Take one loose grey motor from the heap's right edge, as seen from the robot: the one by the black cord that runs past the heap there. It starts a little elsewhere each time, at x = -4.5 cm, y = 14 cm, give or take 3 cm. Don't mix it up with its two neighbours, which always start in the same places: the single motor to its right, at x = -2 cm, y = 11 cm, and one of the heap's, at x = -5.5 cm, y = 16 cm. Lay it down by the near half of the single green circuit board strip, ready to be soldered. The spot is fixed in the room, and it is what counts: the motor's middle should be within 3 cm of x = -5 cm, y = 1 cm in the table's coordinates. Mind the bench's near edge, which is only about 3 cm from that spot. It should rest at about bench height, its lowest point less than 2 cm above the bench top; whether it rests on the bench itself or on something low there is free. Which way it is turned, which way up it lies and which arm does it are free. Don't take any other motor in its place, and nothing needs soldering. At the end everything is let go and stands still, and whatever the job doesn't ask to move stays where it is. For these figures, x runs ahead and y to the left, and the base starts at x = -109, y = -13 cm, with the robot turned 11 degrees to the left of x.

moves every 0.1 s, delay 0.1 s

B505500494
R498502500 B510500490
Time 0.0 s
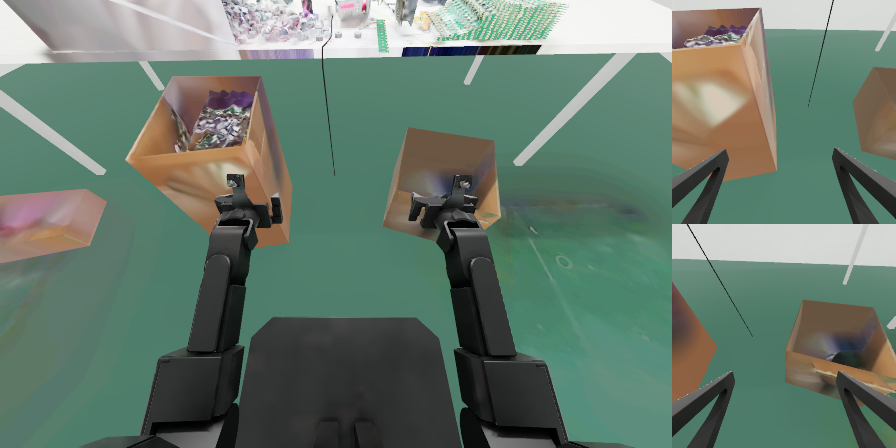C560 R561610337498535594600501501099e573607217 L447610336498538592600502501099e438607216

R498502500 L498500500 B515500486
R498502500 B519500483
R498502499 L498500500 B520500483
R498502499 B520500483
R498502500 B520500483
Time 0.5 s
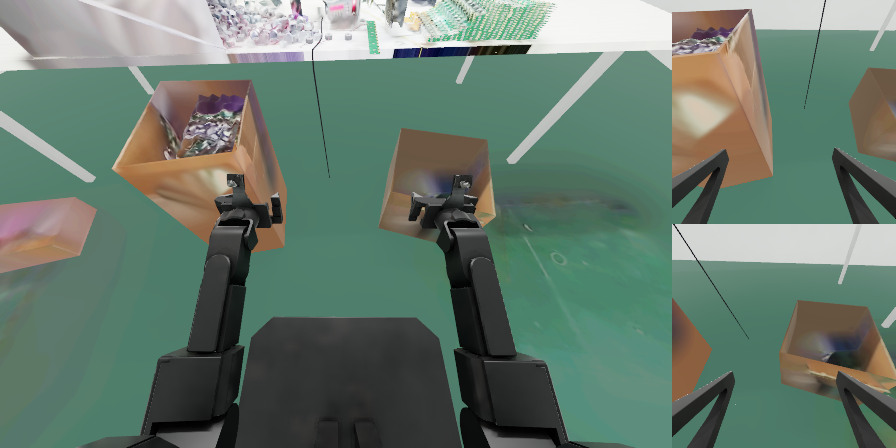C560 R564610338500535594600501500099e574608218 L450611339500538593600502500099e439607219

B520499483
B520499483
B520499483
B520499483
B520499483
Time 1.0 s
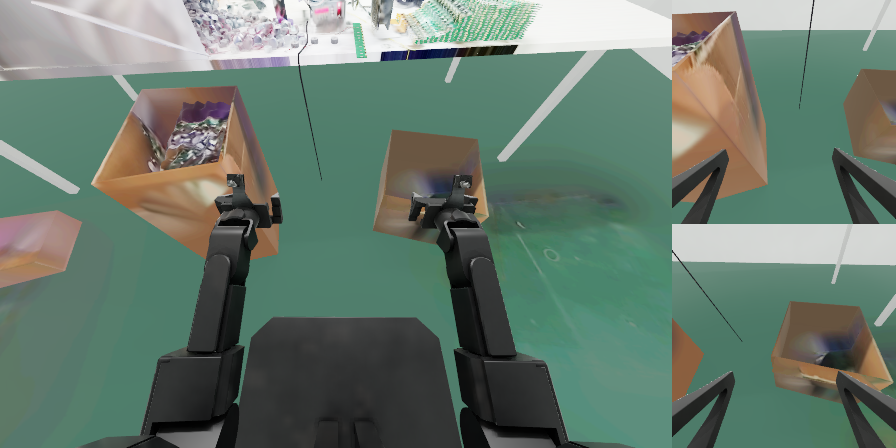C559 R558611338500535594600501500099e569609218 L444612339499538593600502500099e434609219

B521499483
B521499483
B521499483
B520499483
B520499483
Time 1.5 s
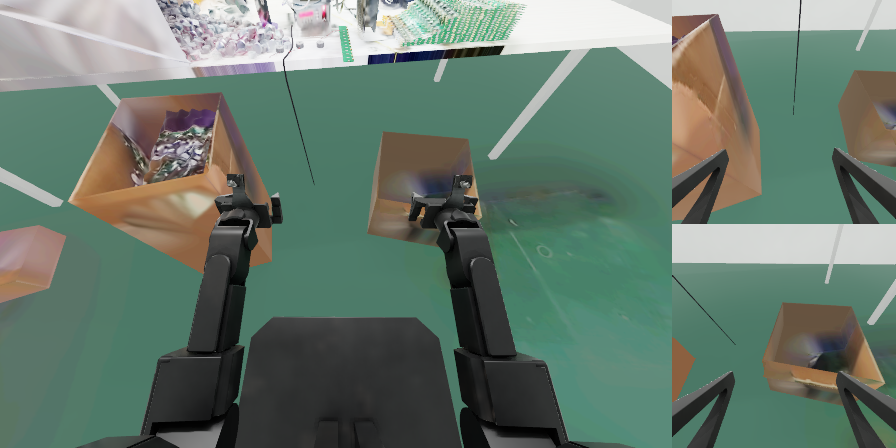C560 R564609337501535594600501499099e573607216 L450610338500538593600502499099e438606218

B520499483
B520499483
B520499483
B520499483
B520499484
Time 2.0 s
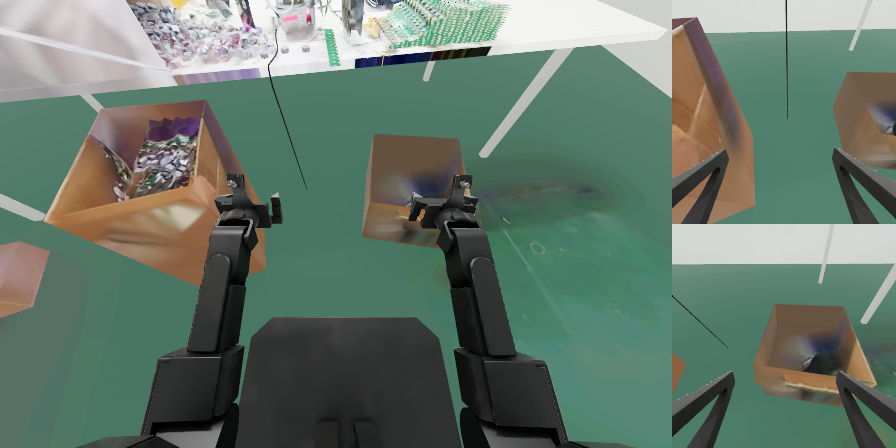C560 R562610337500535594600501499099e572608217 L448611339500538593600502499099e437608218

B520499483
B521499483
B521499483
B521499483
B521499483
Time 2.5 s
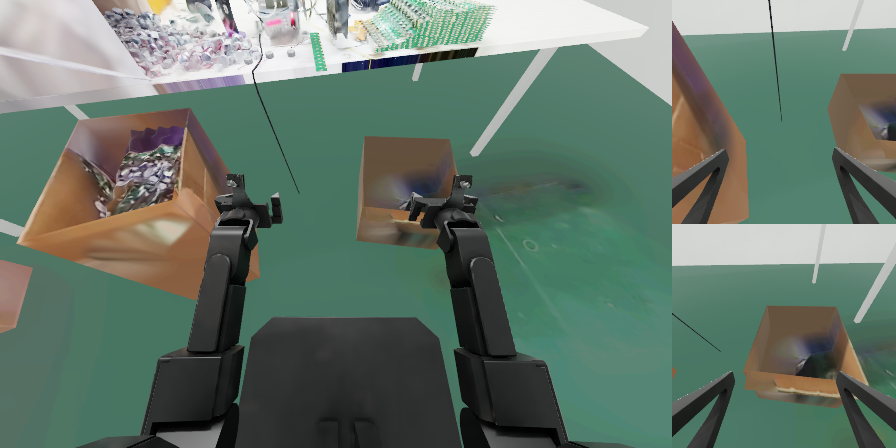C560 R565610335500535594600501499099e575608214 L451611336500538593600502499099e440607216

B520500483
B520500483
B520500483
B520499483
B520499483
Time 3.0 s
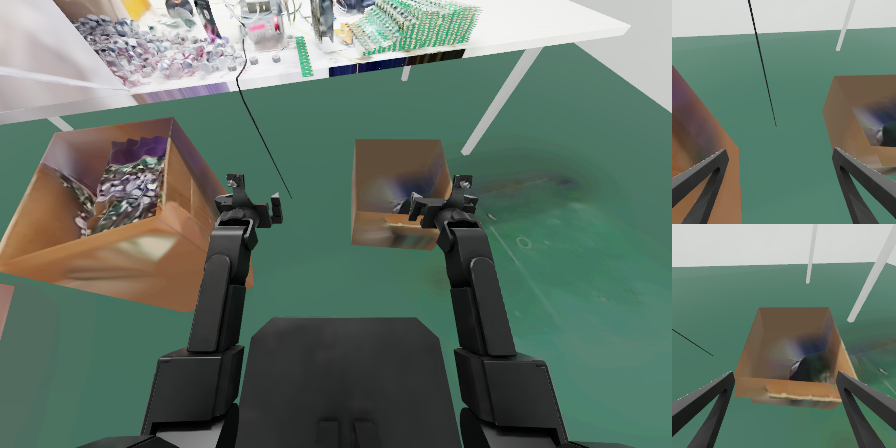C560 R562610336500535594600501499099e572608215 L448611337500538593600502499099e437607217

B520499484
B521499483
B521499483
B521499483
B521499483
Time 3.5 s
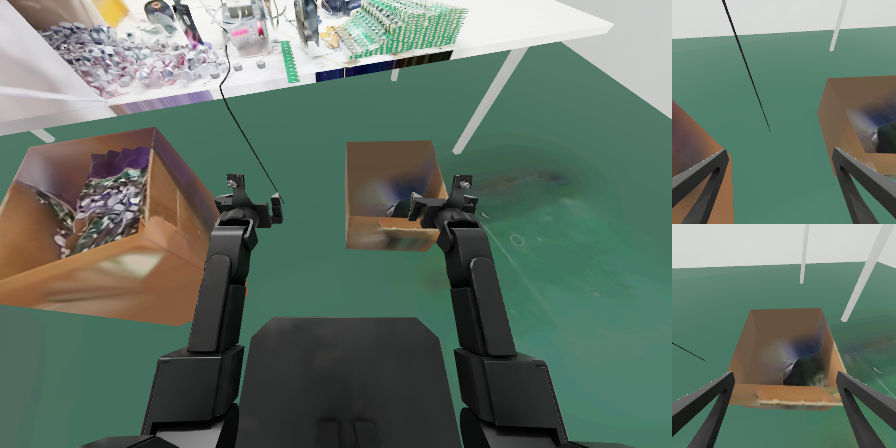C560 R564610333501535594600501499099e574607212 L451611335501538593600502499099e438607215

B520499483
B520499483
B520499483
B520499483
B515500488
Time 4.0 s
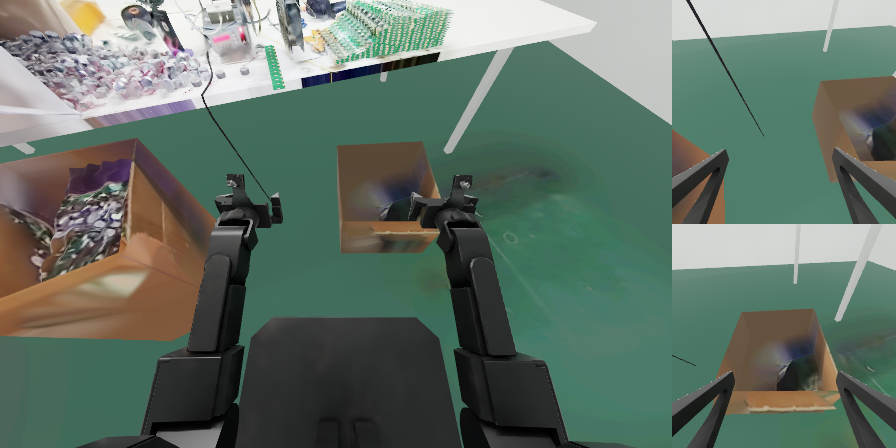C560 R564609331501535594600501498099e573606211 L451609334501538593600502498099e438606214

B511500493
B506500497
hold
hold
hold
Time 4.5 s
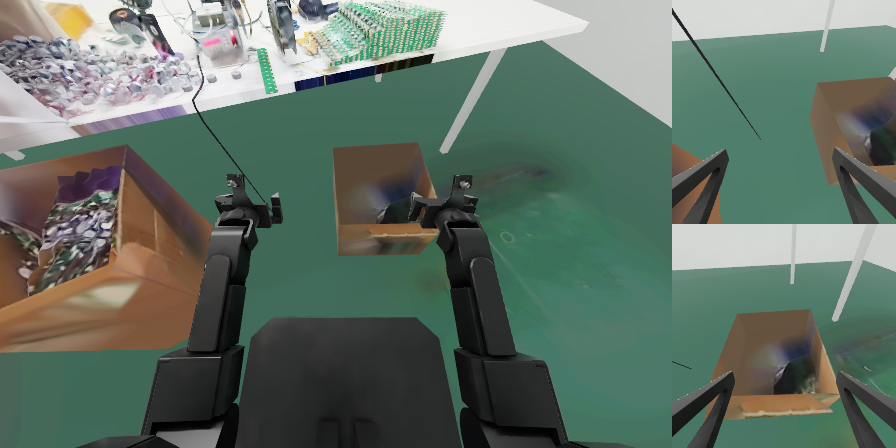C560 R564613342500535594600501500099e575611221 L450614342499538593600502500099e439610223

L495487504499500500500
L490475507498500500500
L481452516500499500500
L472439521500498501500
L469436524501498501500
L468440525501499501500
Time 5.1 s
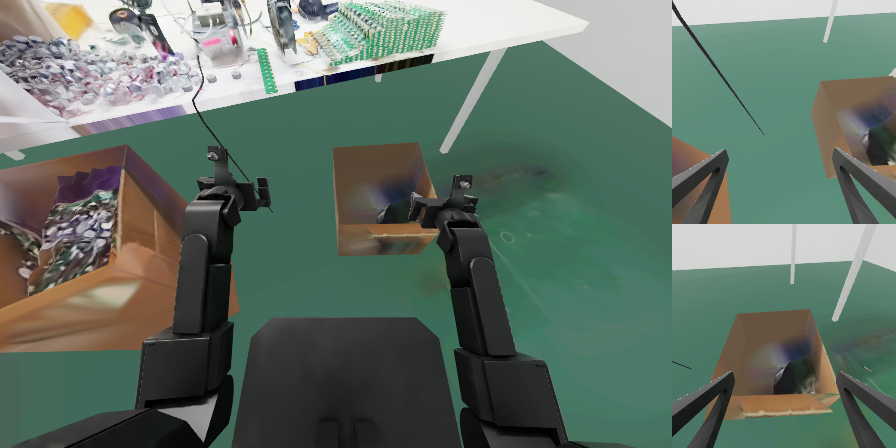C560 R564613342500535594600501500099e575611221 L445604346499546589600501501099e436609231

L467446526499499501500
L465448528499498501500
L464452532499498501500
L463460534497498501500
L461466537496498500500
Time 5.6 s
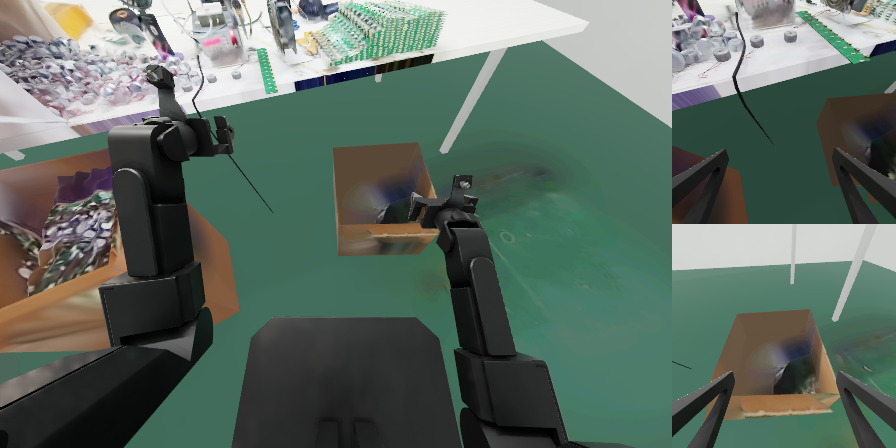C560 R564613342500535594600501500099e575611221 L431577358498549587600501501099e424602254

L462468540496498499500
L463475544495497499500
L465479548494497499500
L474489548494499499500
L481495547494500499500e488462534
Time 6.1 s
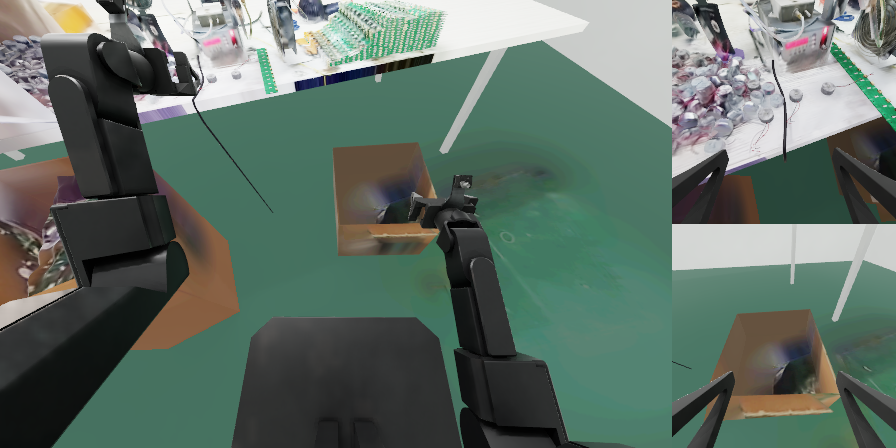C560 R564613342500535594600501500099e575611221 L414560381496554584600501504099e414584278

L489505539494500499500e493469526
L493507533495500500500
L497508523496500500500
L500507516497500499500
L501504510
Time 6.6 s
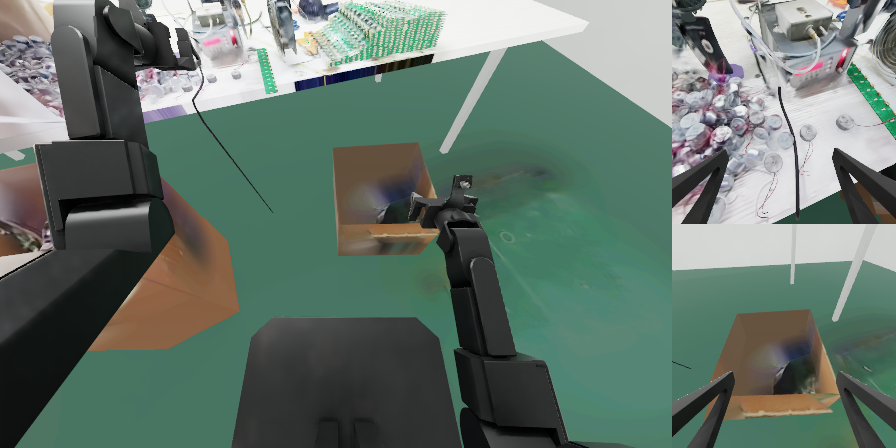C560 R564613342500535594600501500099e575611221 L410560397498559581600499503099e412571289

L501503507
L503501505
L504501503
L504500502
L504500502
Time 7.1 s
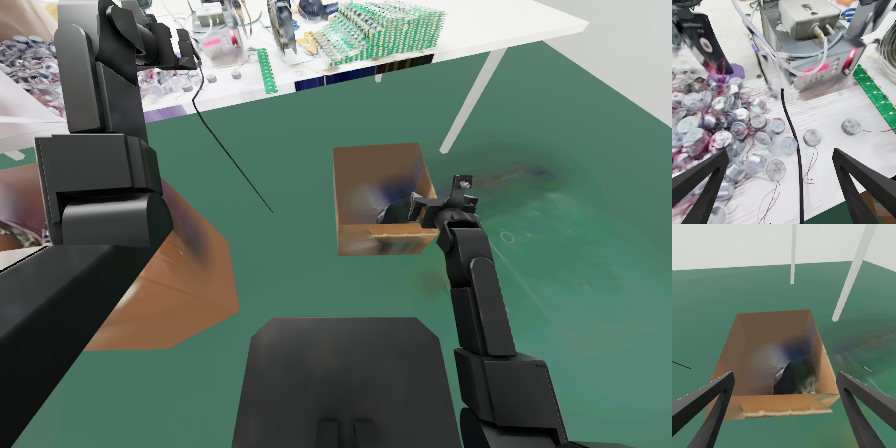C560 R564613342500535594600501500099e575611221 L409561398497560580600499504099e412570291

L504500502
L504500502
L503500502
L502500501
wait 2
L501503502496500500460
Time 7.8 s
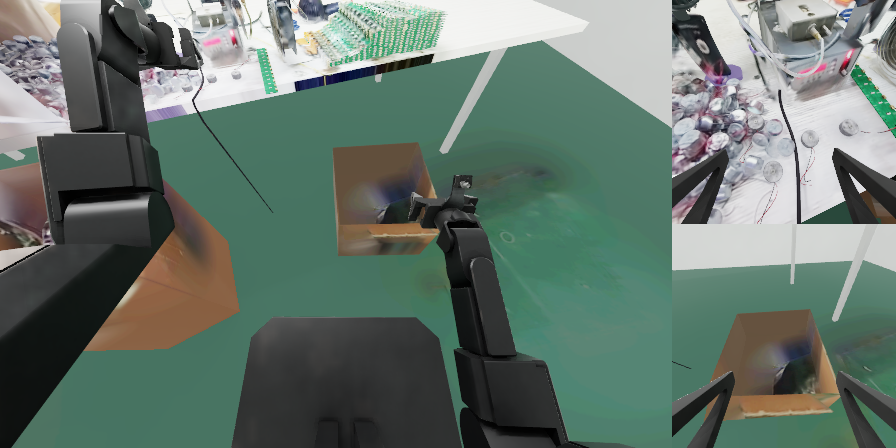C560 R564613342500535594600501500099e575611221 L410561399498560580600499503099e413569291

L501505504493500500460
L503508509490501500460
L504513510486502500467
L503514509487501500483
L502512508490499500495
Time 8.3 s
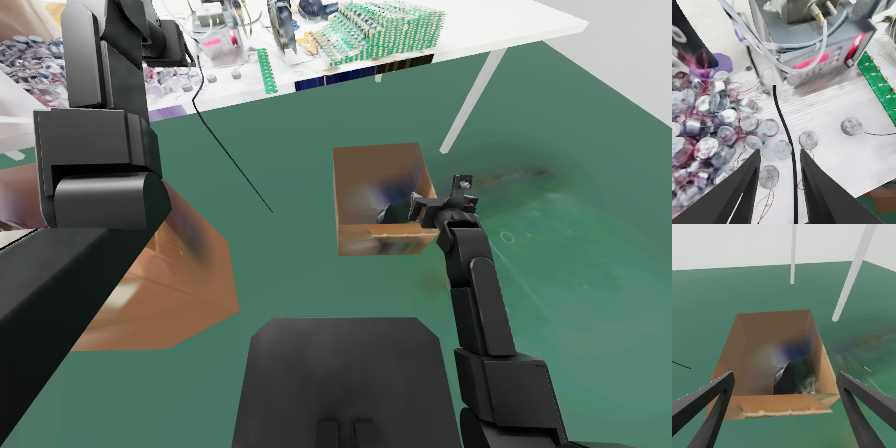C560 R564613342500535594600501500099e575611221 L411563401498570571600500502037e413564296

L501512504494499500500
L501512502497500499500
L499510500
L499508499
L499506499
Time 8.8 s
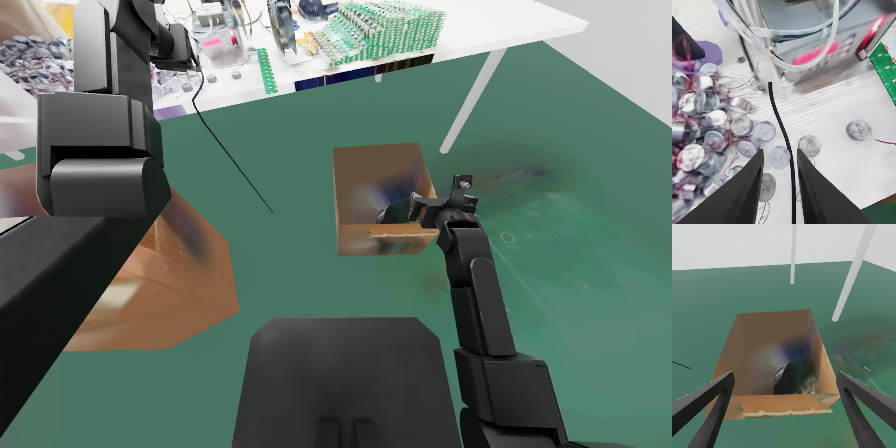C560 R564613342500535594600501500099e575611221 L412567404498576565600500502031e415560299

L499505499
L499504498
L499504498
L499503499
L499503499
L499503499
L499503499
L499503499
L499503499
hold
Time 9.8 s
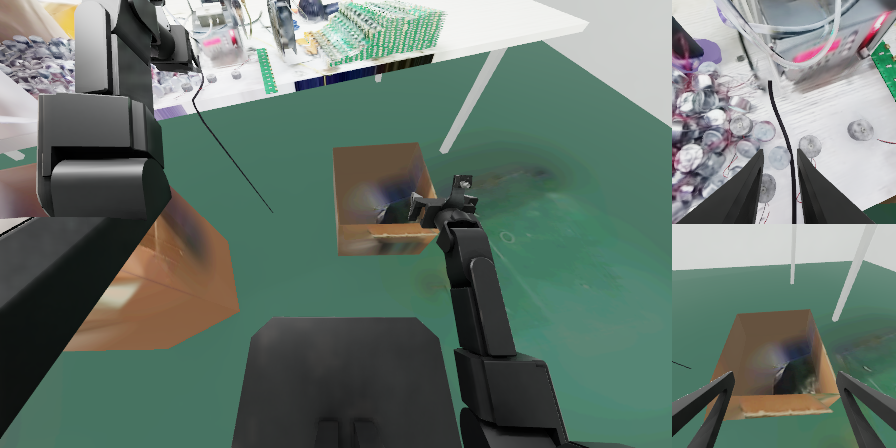C560 R564613342500535594600501500099e575611221 L412568404498576565600500502031e415560299

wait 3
L499501500
L499503500
L499506500
L499509500
L499510500
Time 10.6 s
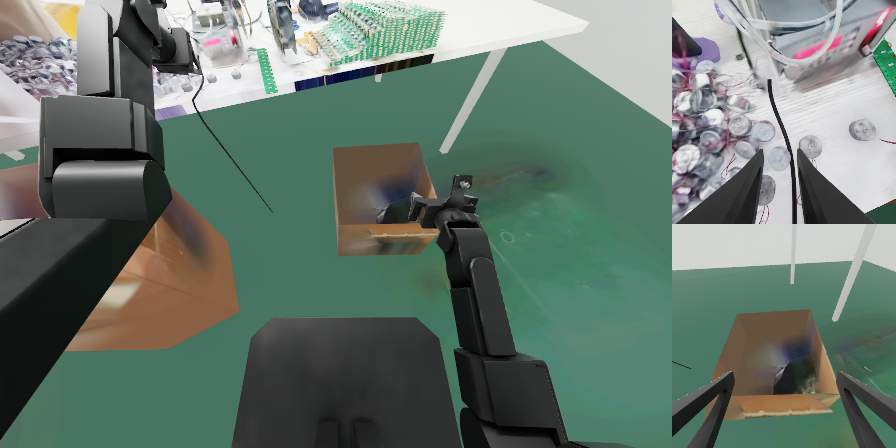C560 R564613342500535594600501500099e575611221 L412569404498576565600501502031e415561299

L499511501
L500508501
L500507500
L500504500
L499503500
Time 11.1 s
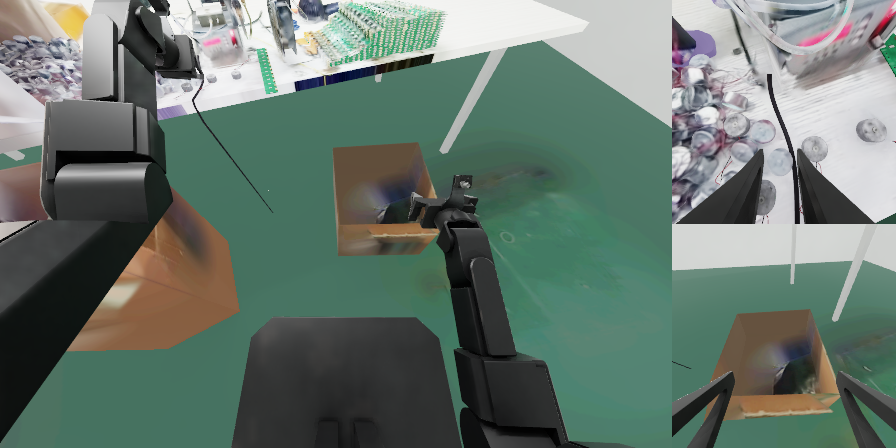C560 R564613342500535594600501500099e575611221 L412572404498576565600500502031e415561298

L499503500
hold
hold
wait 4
L500500500501500500468
L500500500501500500468
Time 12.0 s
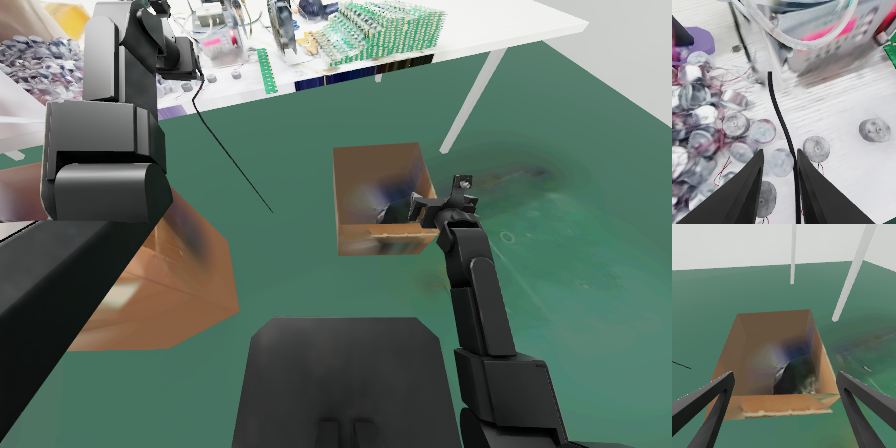C560 R564613342500535594600501500099e575611221 L411572404498576565600500502027e415561298

L500500499500500500478
L500501499500500500478
L500501500500500500478
L500496499
L500491499
L501486500
L501481502
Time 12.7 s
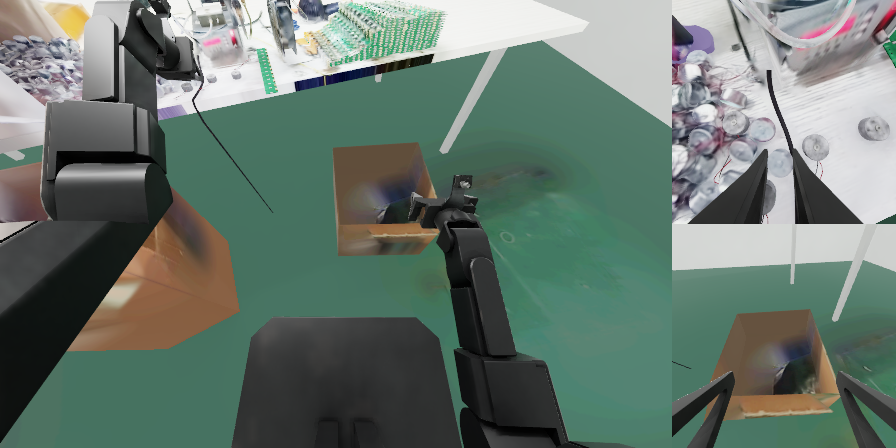C560 R564613342500535594600501500099e575611221 L412572404498577564600500502023e415561298

L502481503
L502479504
L502482503
L502485503503501500490
L502487503503501500490
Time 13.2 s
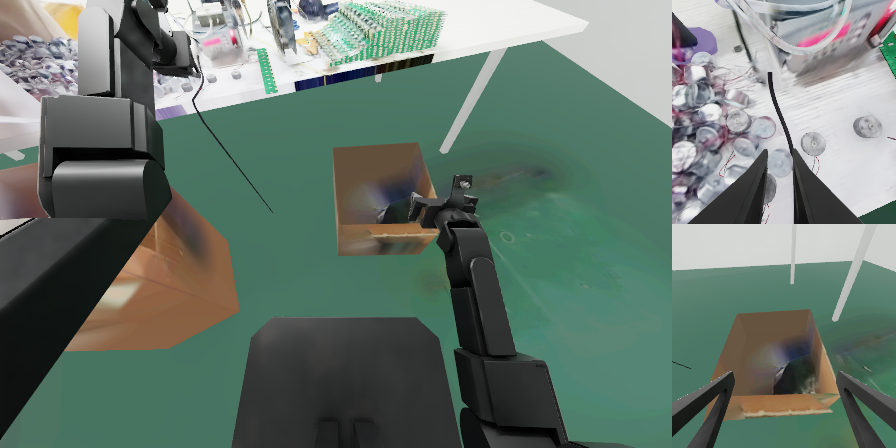C560 R564613342500535594600501500099e575611221 L412570403498578563600500502023e415560299

L500488503
L500488503
L501488503
L501490503
L500494501
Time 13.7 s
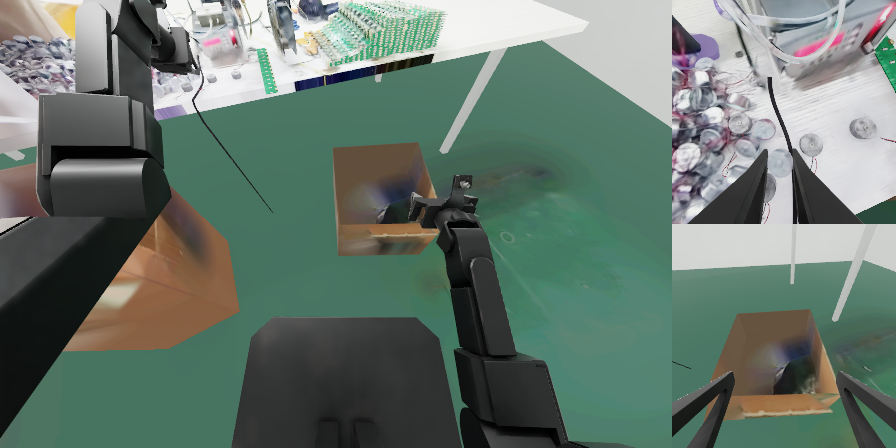C560 R564613342500535594600501500099e575611221 L412569404498577563600500502023e415560299

L500498500
hold
hold
hold
L511499500
L523498500
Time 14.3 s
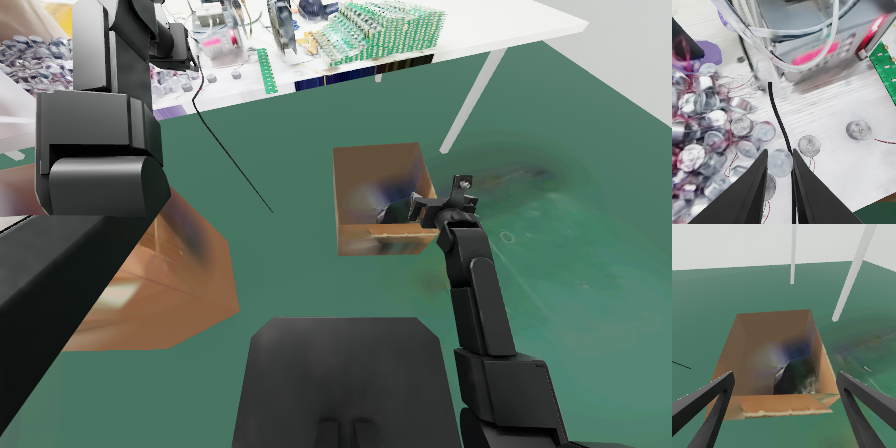C560 R564613342500535594600501500099e575611221 L412567404498577564600500502023e416560300

L537499500
L546503500
L542507498
L539509498
L538510498
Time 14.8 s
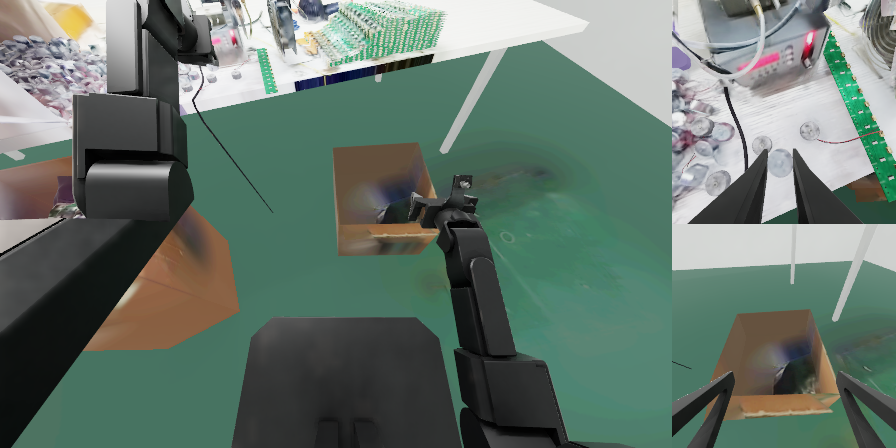C560 R564613342500535594600501500099e575611221 L426564404499576565600499502023e422562301

L538511498
L535518498498501500490
L529522498
L519524497e506510496
L513523497e501509495
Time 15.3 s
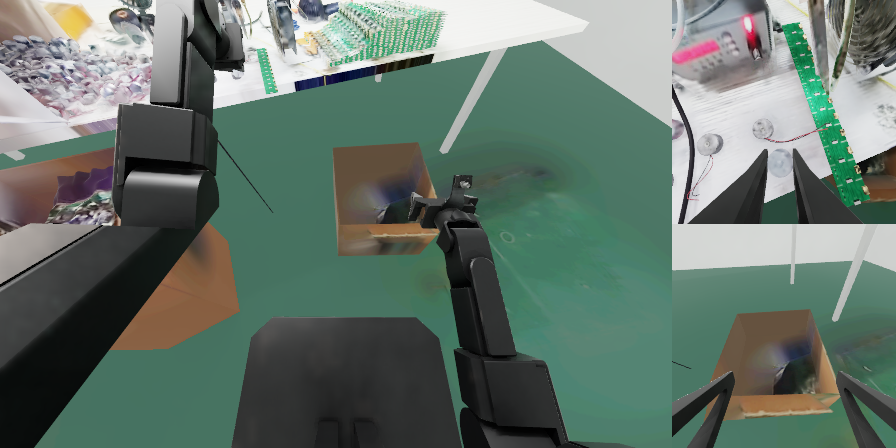C560 R564613342500535594600501500099e575611221 L441568404499576565600499503023e430567303

L504517498
L501512498
L500510498499500500515
L500510498499500500515
L500509498499500500513
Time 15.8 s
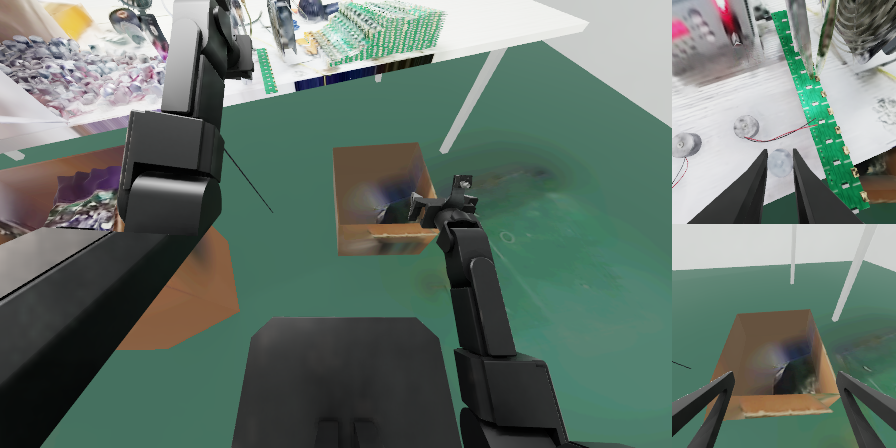C560 R564613342500535594600501500099e575611221 L444572404499576565600500502029e431568302

L501508498
L500508498
L500507498
L500504499
L501494497501500500500
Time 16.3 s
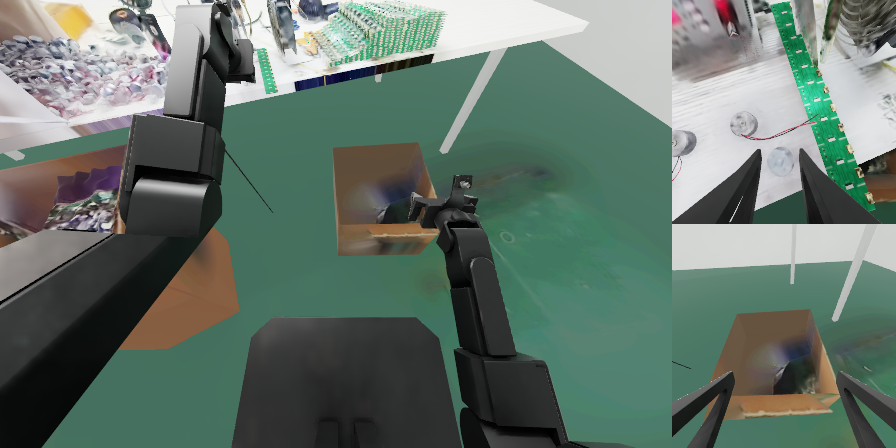C560 R564613342500535594600501500099e575611221 L444573403499577564600500502035e431569301

L501484495503500500500
L501474488510500501524
L499468481515500501524
L497474476515500501514
L493477478514499501500
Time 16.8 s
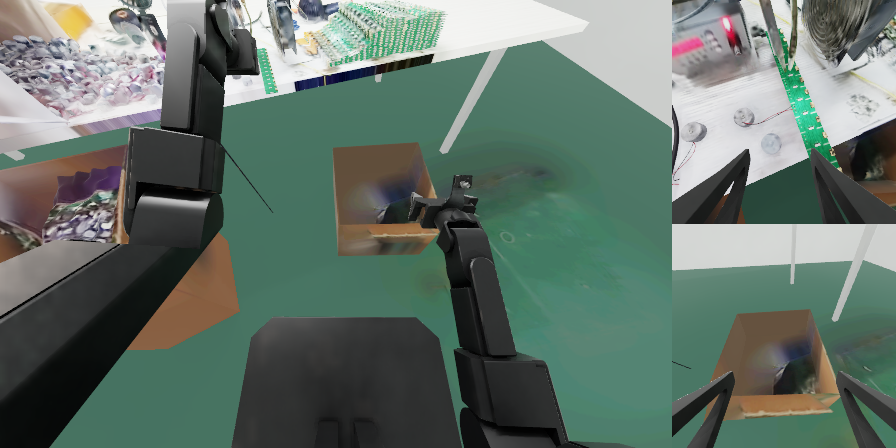C560 R564613342500535594600501500099e575611221 L447565398500568573600499500058e430573298

L493483485509498501500e488508488
L494489491505498501500e489502493
L494494497503500502500
L497498498
L497502499
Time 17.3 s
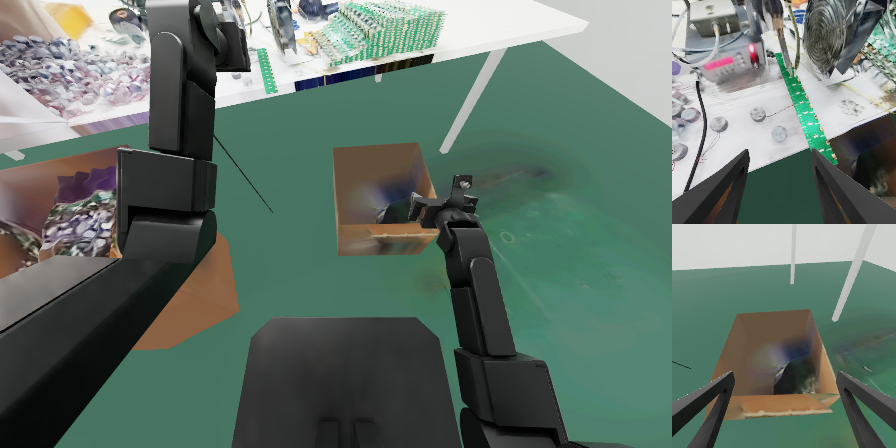C560 R564613342500535594600501500099e575611221 L445559393499559581600499502058e426577293

L497501499
L497500499
L497500500
L497500500
L498501500
hold
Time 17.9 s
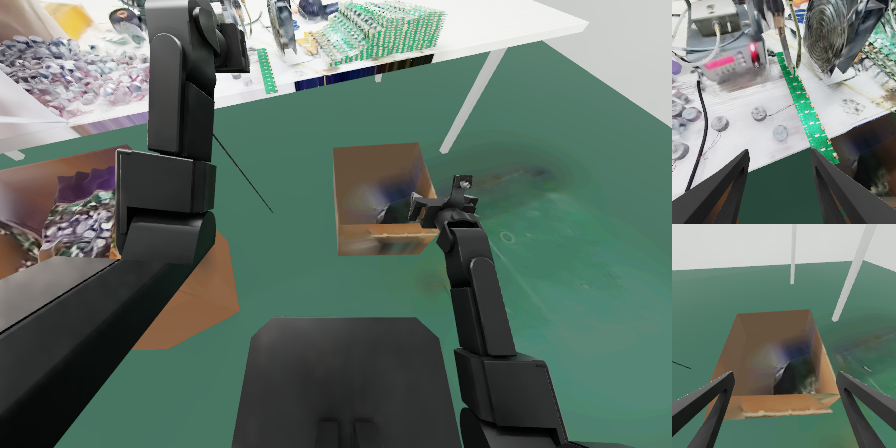C560 R564613342500535594600501500099e575611221 L444559393499559581600499502058e426577293

hold
hold
hold
hold
hold
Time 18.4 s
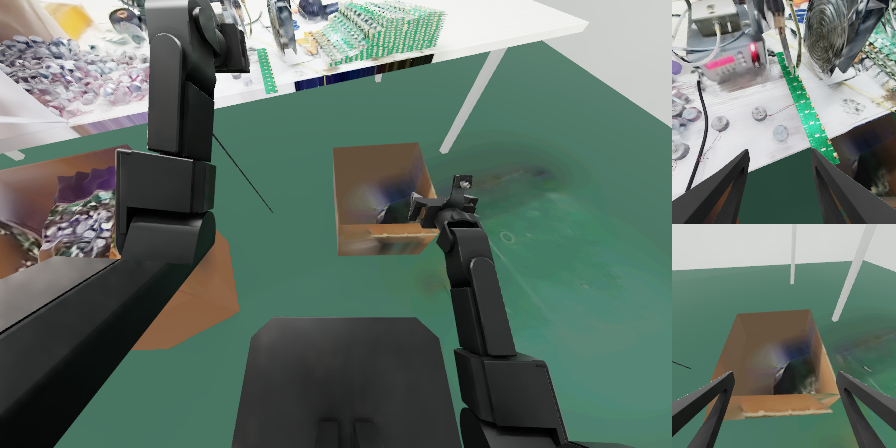C560 R564613342500535594600501500099e575611221 L444559393499559581600499502058e426577293

hold
hold
hold
hold
hold
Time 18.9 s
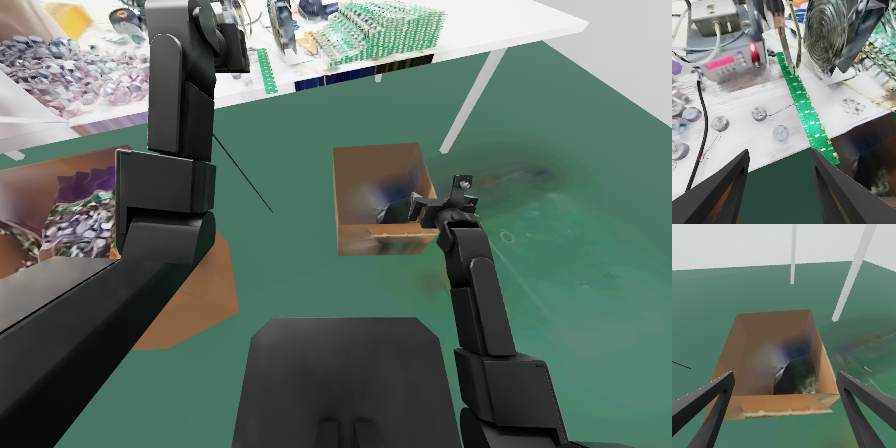C560 R564613342500535594600501500099e575611221 L444559393499559581600499502058e426577293

hold
hold
hold
hold
hold
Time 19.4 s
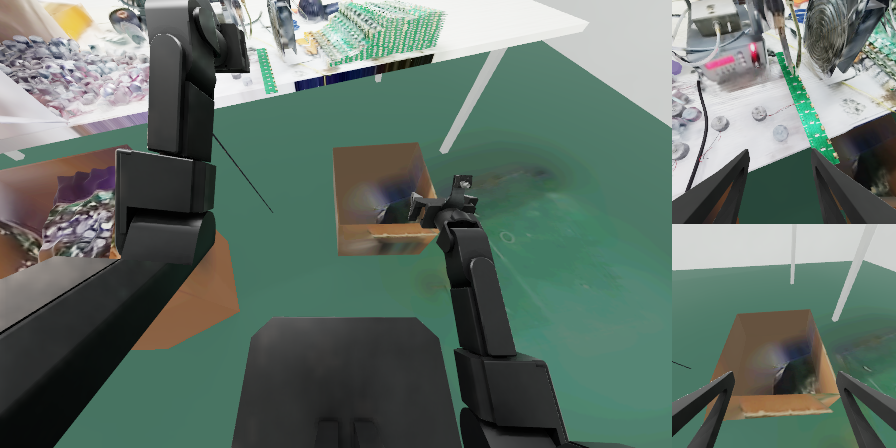C560 R564613342500535594600501500099e575611221 L444559393499559581600499502058e426577293

done
